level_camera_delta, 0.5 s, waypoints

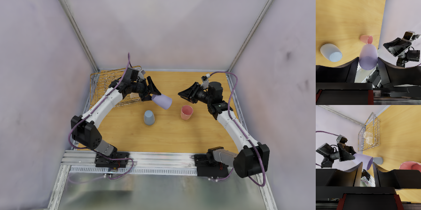R 138 679 480, -69 31 65, 51 85 13, 34. L -15 687 479, 72 61 33, 63 -77 3, 62. Camera 945, 0 86 52, 100 0 0

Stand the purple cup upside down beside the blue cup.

R554571493483486443501 L524529477508496560459
